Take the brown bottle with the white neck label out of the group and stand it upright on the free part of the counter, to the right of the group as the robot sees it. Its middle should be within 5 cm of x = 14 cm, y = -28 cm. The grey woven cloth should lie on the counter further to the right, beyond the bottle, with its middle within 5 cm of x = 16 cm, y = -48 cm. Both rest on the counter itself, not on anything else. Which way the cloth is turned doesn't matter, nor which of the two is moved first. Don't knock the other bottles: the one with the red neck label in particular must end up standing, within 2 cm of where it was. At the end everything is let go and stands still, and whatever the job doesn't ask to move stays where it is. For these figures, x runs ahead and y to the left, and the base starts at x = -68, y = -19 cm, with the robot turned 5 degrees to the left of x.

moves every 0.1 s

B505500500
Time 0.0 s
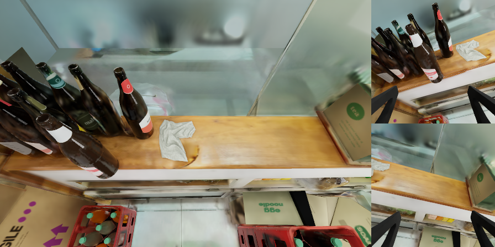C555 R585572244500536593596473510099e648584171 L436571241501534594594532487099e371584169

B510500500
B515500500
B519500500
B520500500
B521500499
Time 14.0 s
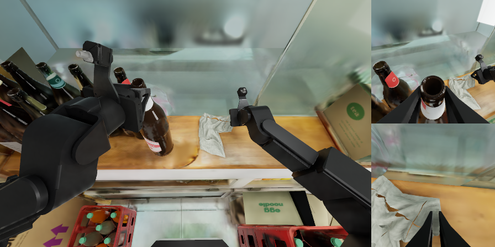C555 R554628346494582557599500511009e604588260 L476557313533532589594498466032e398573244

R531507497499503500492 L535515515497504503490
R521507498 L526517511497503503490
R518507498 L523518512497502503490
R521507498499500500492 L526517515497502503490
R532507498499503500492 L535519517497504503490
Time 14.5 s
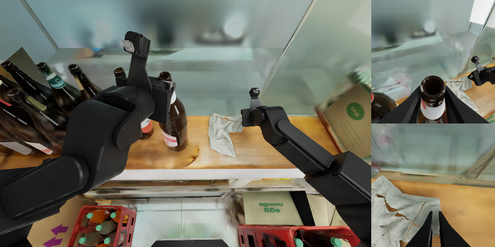C555 R565628346495582557600500509009e611588256 L491557317539532586591498459032e408572251

R523507499 L526520512497503503490
R522507499 L522520513497502503490
R525507499499502500492 L526519515497502503490
R536507500499504500492 L534519517497503503490
R527507501499503500492 L525520512497503503490
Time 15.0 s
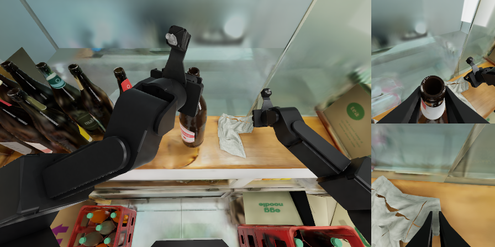C555 R576628345496582557600500508009e616588251 L506557321546531583588498452032e419571258

R527507501499504500492 L522520513497502503490
R529508500499503500492 L527520515497502503490
R537509500499504500492 L534519517497503503490
R529508500499504500492 L526520511497503504490
R526509501499504500492 L522521512497502503490
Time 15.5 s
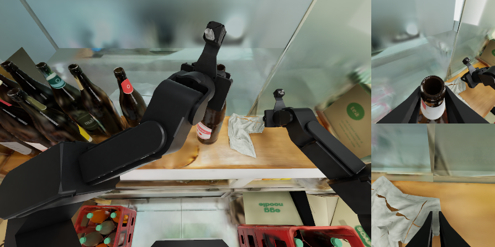C555 R587629345498582557600499505009e621588248 L520557324552531579584499446032e430570262

R524510501 L527520515497503503490
R531511500499504500492 L533521518496503503490
R525510499499504500492 L525520511497502503490
R523510499499503500492 L523520511497502503490
R523511500 L527520514498503503490
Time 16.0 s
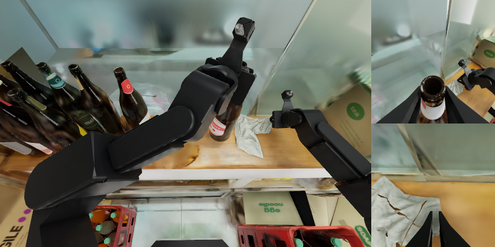C555 R595630345498582558600499504009e624589245 L534557328557531576580499440032e441570265

R526512500499503500492 L527520517497501503490
R529513499499503500492 L528525512497502504490
R531514499 L526527512498503504490
R535517499498503500492 L515532511498501503490
R536518499498504500492 L506539510497499503490
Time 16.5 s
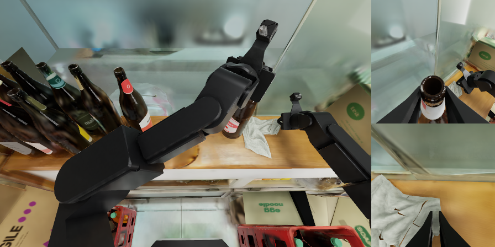C555 R606634345498582558600499504009e626590242 L546560332561531572577498436032e451571267

R534518499499504500492 L500541506497500504490
R532518498499503500492 L500539503498500504490
R528517498498503500492 L499533501499500504490
R524515498498503500492 L502530497500501504490
R515511499499502500526 L500523498500500504533
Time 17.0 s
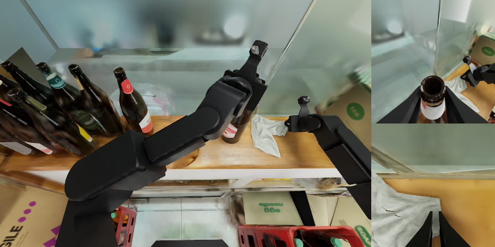C555 R616638346499582558600499503011e628592241 L547569333561532572577496436034e451577269

R510509498499502500526 L499519498500500504533
R507508498499502500520 L498519499499501505529
R507507498 L498521499499501505509
R506508498 L497520501499499504500
R506507498 L496521501498499505500
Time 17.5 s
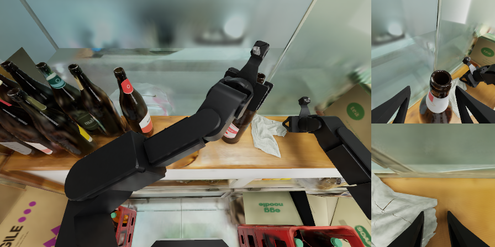C555 R616639345499582558600500503033e628592241 L547568333561531572577497436063e451577269

R505506499 L497521501498500505500
R504492496 L493505496
R502481493 L490491490
R499462490 L485474481
R492445490502498500500 L482458474
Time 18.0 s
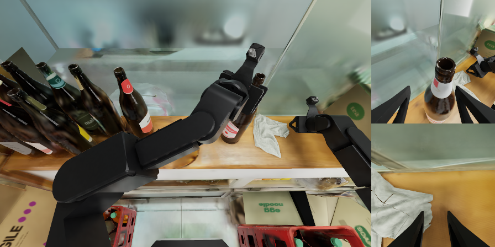C555 R621635342501584555600499498033e630590238 L543570330559537572578500437063e447575268

R487444492503496500500e506486489 L483453473502502498500
R488453492503497500500e505490491 L486457476502502497500
R492474496502498499500 L492472485501501497500
R494487499502498498500 L498484492500501497500
R494495500 L501492495
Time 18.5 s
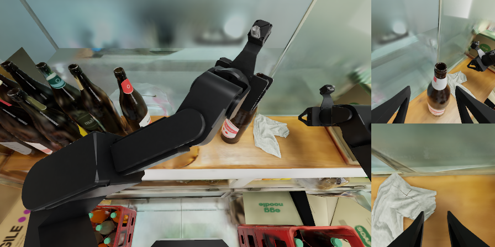C555 R619619339499583556600501500033e632586235 L537557323558536573578502437063e441567265

R494497500 L501493496
R495497500 L501492496
R496497500 L501492496
R496497500 L501495497
R498497501 L501497498
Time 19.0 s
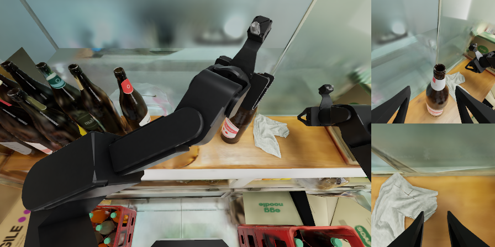C555 R618618339500582557600500501033e632586235 L537556322559535572577500437063e441567265

R499498501 L501499498
L501499498
hold
hold
hold
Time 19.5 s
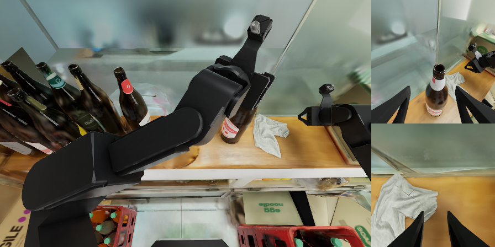C555 R618617339500582557600500501033e632585235 L537555322560535572577499436063e441567265

hold
hold
hold
hold
hold
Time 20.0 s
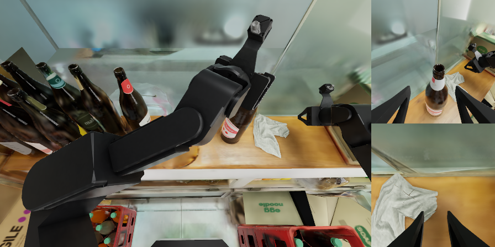C555 R618617339500582557600500501033e632585235 L537555322560535572577499436063e441567265

hold
hold
hold
hold
hold
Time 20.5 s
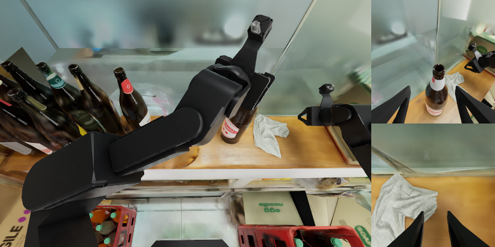C555 R618617339500582557600500501033e632585235 L537555322560535572577499436063e441567265

done
